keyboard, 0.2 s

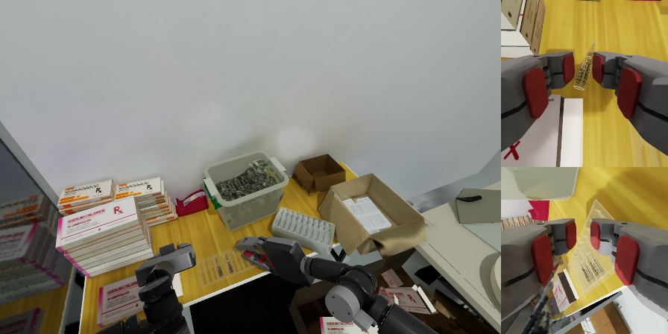R -20 777 437, -66 57 49, 46 82 -33, 29. L -264 793 439, -21 76 61, 94 -2 35, 30. Base. Camera 814, 1 66 75, 100 -1 0

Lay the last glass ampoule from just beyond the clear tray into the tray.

L> f2 x1
